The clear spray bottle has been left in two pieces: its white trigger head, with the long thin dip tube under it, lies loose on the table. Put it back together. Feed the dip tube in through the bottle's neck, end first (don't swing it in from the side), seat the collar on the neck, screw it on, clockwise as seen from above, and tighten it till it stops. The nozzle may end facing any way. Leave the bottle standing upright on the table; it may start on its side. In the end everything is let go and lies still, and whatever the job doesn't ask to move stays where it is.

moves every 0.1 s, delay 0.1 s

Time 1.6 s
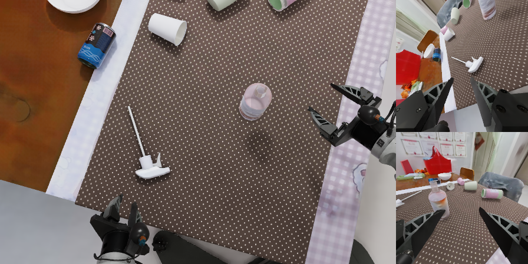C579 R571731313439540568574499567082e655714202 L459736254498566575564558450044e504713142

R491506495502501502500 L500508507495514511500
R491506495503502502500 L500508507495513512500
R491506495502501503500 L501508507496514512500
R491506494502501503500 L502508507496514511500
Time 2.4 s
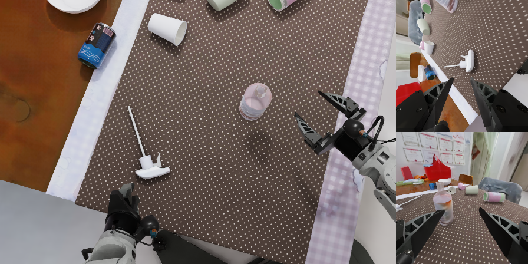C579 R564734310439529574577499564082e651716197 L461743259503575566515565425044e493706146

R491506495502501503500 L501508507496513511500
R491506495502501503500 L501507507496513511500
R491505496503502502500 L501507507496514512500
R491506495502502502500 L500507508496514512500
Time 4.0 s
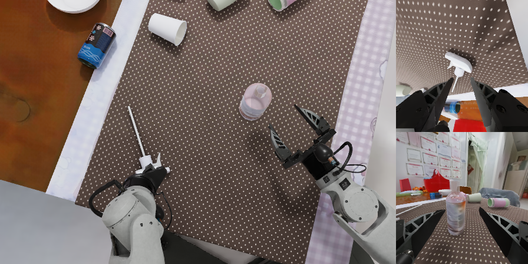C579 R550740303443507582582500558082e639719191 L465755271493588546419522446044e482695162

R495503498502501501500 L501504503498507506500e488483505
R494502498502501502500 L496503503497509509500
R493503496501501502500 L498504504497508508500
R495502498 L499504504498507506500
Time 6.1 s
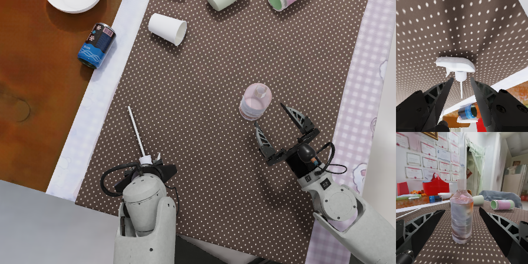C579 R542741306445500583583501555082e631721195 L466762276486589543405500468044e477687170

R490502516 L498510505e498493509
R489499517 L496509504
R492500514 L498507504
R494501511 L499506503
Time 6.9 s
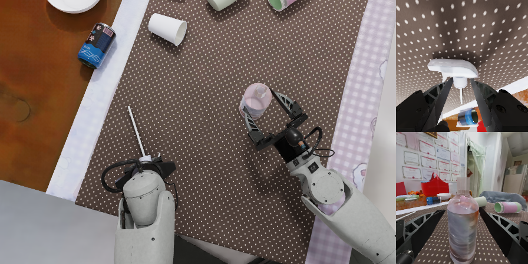C579 R536741315444500583583501556082e624722203 L465768278486589543405500468044e478686174

R498501506 L497502502
R497500506 L498502502
R498501505 L500502501
R500501503501500500460 L500501501500499500460
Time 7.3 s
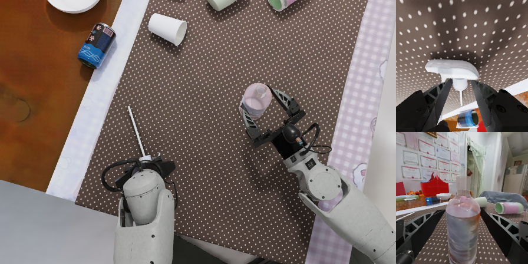C579 R534741317444500583583501556082e623722205 L464770278486589543405500468044e477685176

R501501501501500500460 L500501501500499500460
R501501501500500499460 L500500500500499500470
R501501501500500499460 L499500500500500500470
R501501500500500500460 L500500500500500500470
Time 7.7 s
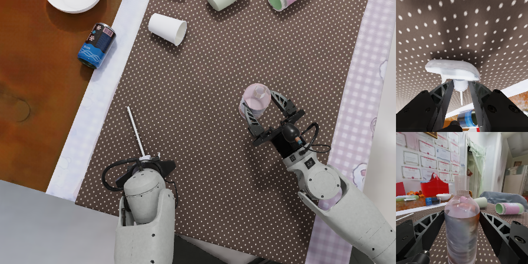C579 R534741318444500583583500556065e622722205 L464770279485589543405500468031e478685176

R501501500500500500460
hold
hold
hold
hold
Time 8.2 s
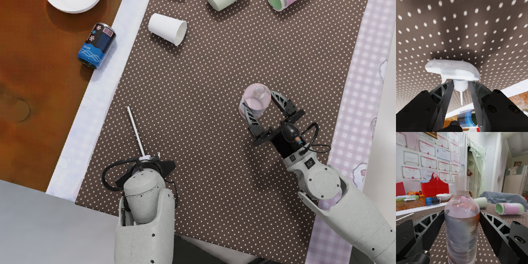C579 R534741318444499583583500556064e622722205 L464770279485589543405500467031e478685176

R500498499 L504487500500497496490
R499495496 L508474500499493493490
R498493494500498500490 L512465503499492490490
R496491493 L516463504500491488490
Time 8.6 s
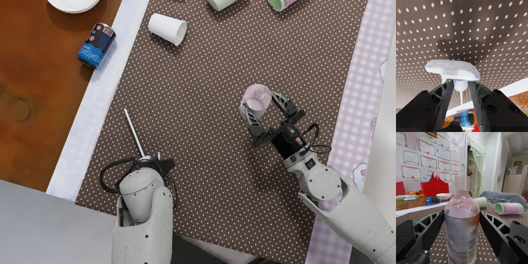C579 R534741317444500583583500556064e623722204 L466764278489591539408506460031e477684176

R497492495 L511471504500493492490
R496493492500498500490 L513475503499493491490e494487503
R495493490 L517473502499489487490e494485504
R495493489501498500490 L514468503499488487490
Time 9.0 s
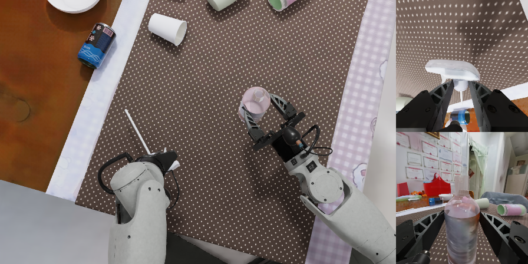C579 R533738314442501582582500558064e624722203 L472753278499593536417519447031e476681176

R494494489501497501490 L516470503499488486490
R494496488500497501490 L517471504499488486490
R495497488500497500490 L517472503498489486490
R494498488 L517472503498489486490
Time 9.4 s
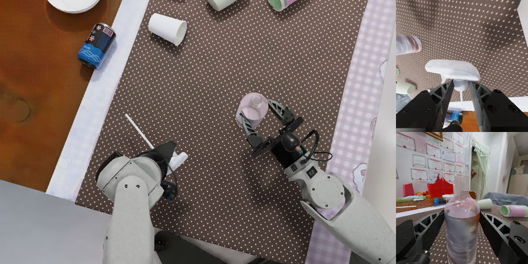C579 R531737309439500579579500561064e625722201 L478742278513593534435533432031e474678177

R494498488501497500490 L516472503499488487490
R494498487500497501490 L515473502499487487490
R495497488500497501490 L516473501498488486490
R494497488 L516472501498488486490
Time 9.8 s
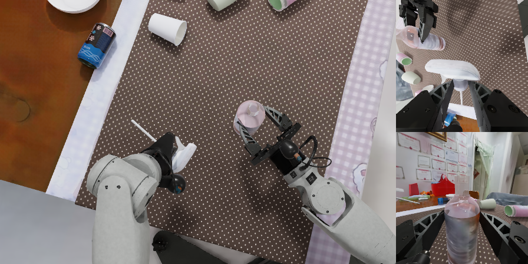C579 R529737305436500577577500564064e627722199 L485732278526591534457542420031e474676177

R494497488501498500490 L516472502498488486490e495489497
R494497488501497500490 L517473501499489486490e494488495
R494497488500497501490 L515473501499488487490
R494498488500497501490 L516473501498488487490
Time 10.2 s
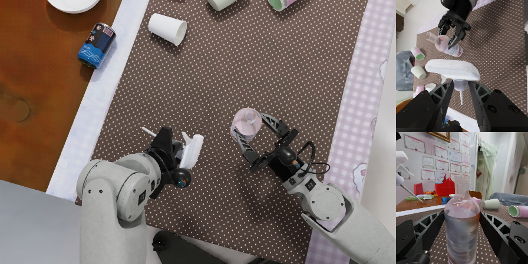C579 R527737300434500575575500566064e628722197 L492721278538585537483546413031e472673176

R494498487 L517473500498489487490
R494497488501497500490 L517474500498489486490
R494497488501497500490 L517475499498488486490
R495498488501497501490 L517475499498488486490e495494490
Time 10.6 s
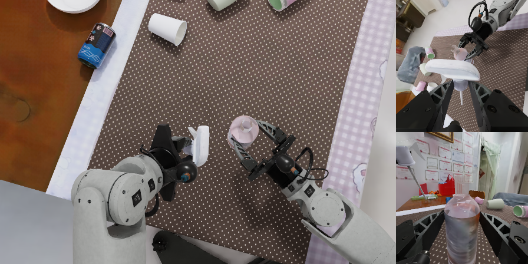C579 R525737295431500572572500569064e629721196 L499710279548577542509543410031e471672174

R494499487 L517474500498488486490e495494489
R495501488500498500490 L515474500498488487490
R494501488500497500490 L517473500499488487490
R494502489500497500490 L517476499498488487490
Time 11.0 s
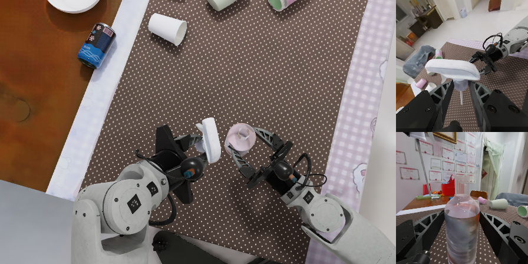C579 R523738291429500570570500571064e630721195 L505699279555567549535535413031e470672170

R495503490500497501490 L517476499498489486490
R496506490 L517477499498489486490
R497507492500499500490 L515481499498489488490
R497505494 L511488498499494492490
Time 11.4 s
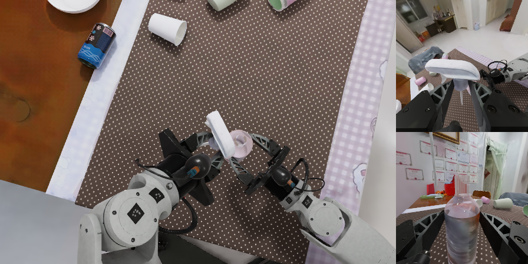C579 R521740287426500568568501574064e630721194 L511689279558558557557522421031e470674166

R498502497 L511491498499494493490
R498501497501499500490 L511491499498492492490
R498501498 L512493498499494492490
R498501498 L508496499500496495490
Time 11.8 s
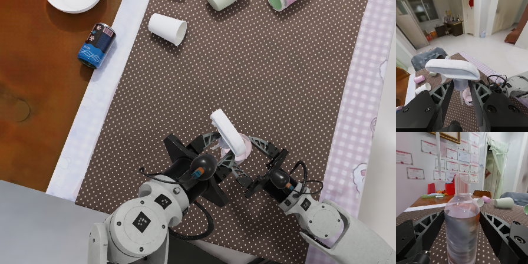C579 R521741286426500567567500574064e630721194 L515684279558552563567513427031e471676164

R499501498 L508498499499497496490
L508497499499496495490
L509497499500496495490
L509498499499496495490
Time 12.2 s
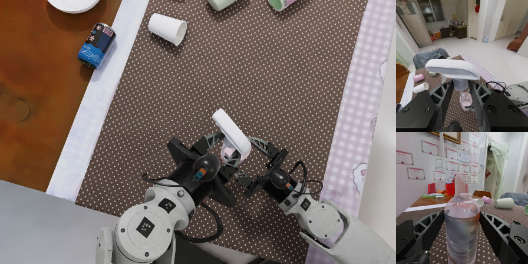C579 R521741286426499567567500574064e630721194 L517683279558548566573507432031e472679162

L509498499499496495490
L507498499500497496490
L505500498
L503500498
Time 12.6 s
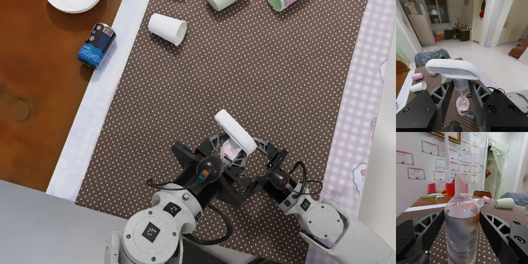C579 R520741285426499567567500574064e630721194 L519683279557545569576501435031e473682161

L503499499
L502499499
L502499499
L502499499
L502499499
L502499499
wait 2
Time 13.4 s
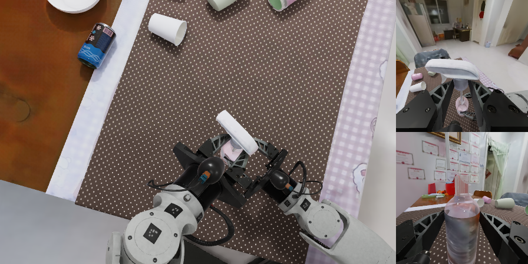C579 R520741285426499567567500574064e630721194 L520682279557545568576501435031e473683161

hold
L505500506
L510500513499500501490
L511500514
L506500513499500501490
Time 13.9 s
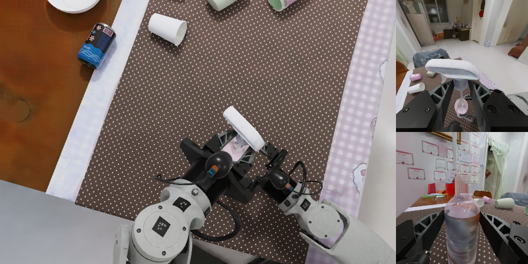C579 R520741285426499567567500574064e630721194 L523682282557546568576501435031e474683164

L501504508e497493506
L499506504e496492500
L495514502
L496520502
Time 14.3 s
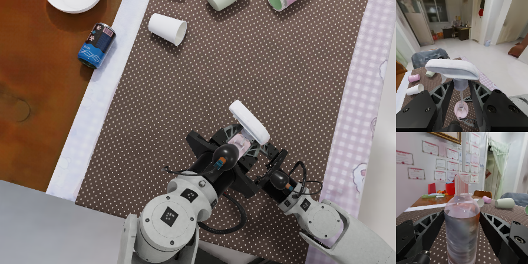C579 R520741285426499567567500574064e630721194 L525684284558547567575502434031e474682167

L496531502
L496538501
L496532501
L496532501
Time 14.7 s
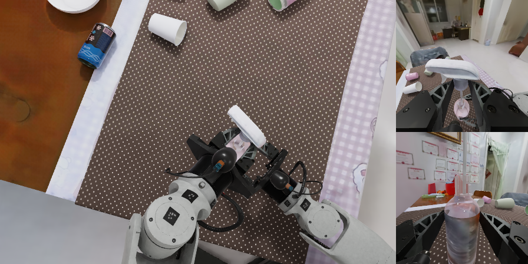C579 R520741285426499567567500574064e630721194 L525694284558546567575502434031e475684164

L496535501
L497538500
L497526500
L497521501
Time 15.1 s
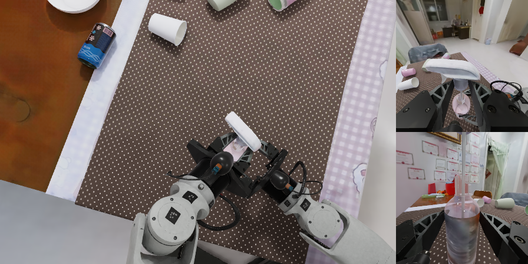C579 R520741285426499567567500574064e630721194 L525706284557547567575502434031e476687162

L497520502
L497521501
L497517501
L497514501
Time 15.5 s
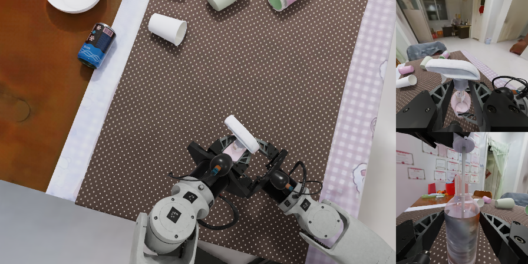C579 R520741285426499567567500574064e630721194 L525713284557547567576502434031e477689161

L497512501
L497511501
L497510501
L497509501
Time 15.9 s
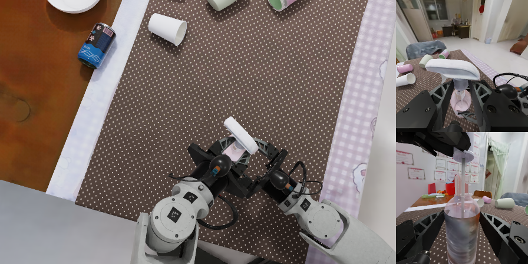C579 R520741285426499567567500574064e630721194 L525716284557547567576501434031e477690161

L497509501
L497509501
L497507501
L497505501
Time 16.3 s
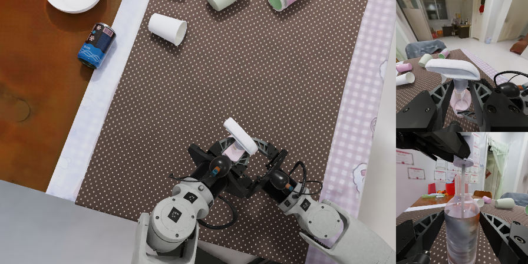C579 R520741285426499567567500574064e630721194 L525718284557547567576501435031e478690161

L497504501
L497504501
L498502501
hold
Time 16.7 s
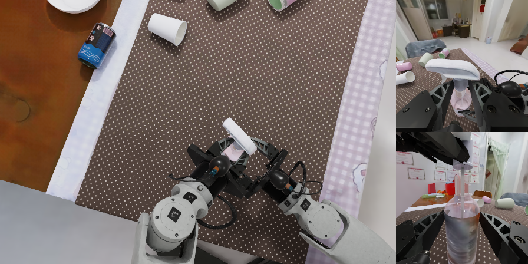C579 R520741285426499567567500574064e630721194 L525719284557547567576501435031e478691161

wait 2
L498504500
L498508500
L499511499
L501512499
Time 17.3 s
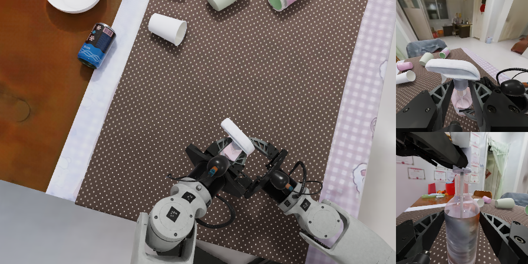C579 R520741285426499567567500574064e630721194 L524721284557547568576502435031e478691161

L501514499
L500516500
L500510500
L500508500
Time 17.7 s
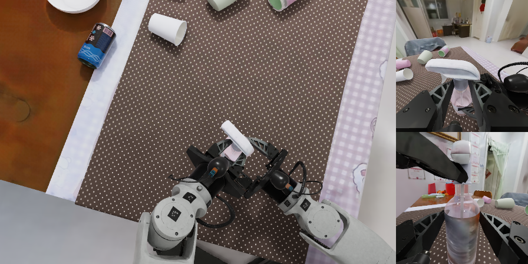C579 R520741285426499567567500574064e630721194 L524726284557547567576501435031e479692161

L500509500
L499509500
L499505500
R499500500500494500490 L500503500500503500490
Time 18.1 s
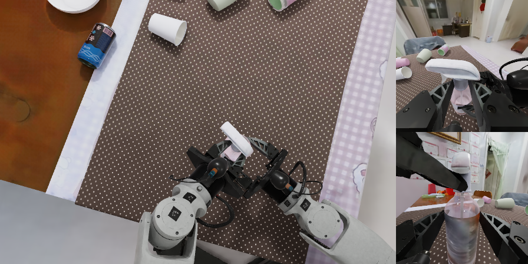C579 R520741285426499567567500574064e631721195 L524729284557547567576501435031e480693161

R499500499500488500490 L500504500500506500490
R500499500500485500490 L500502500500508500490
R499499500500483500490 L500503500500508500490
R499499500501483500490 L500502501500508500490
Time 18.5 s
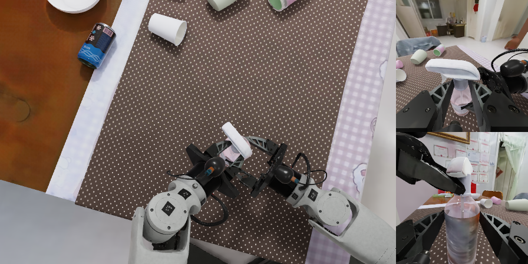C579 R520741284415500552552501585064e635721201 L524730284563547562570501428031e480692164

R499499500501483500490 L500502501499509500490
R499499500501483500490 L500501501499509501490
R499499500501483500490 L500501501500508501490
R499499499501483500490 L499501501500508500490
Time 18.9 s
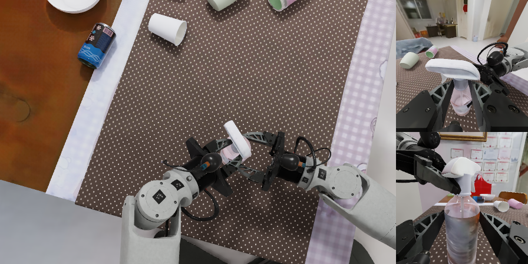C579 R520741283404499529529501596064e639720212 L525730284571547553559501420031e480691170

R498500499501483500490 L499502501499508500490
R498500499501483500490 L499502501499508501490
R498500499501483499490 L499501501500509501490
R498500499501483499490 L499501501500509501490
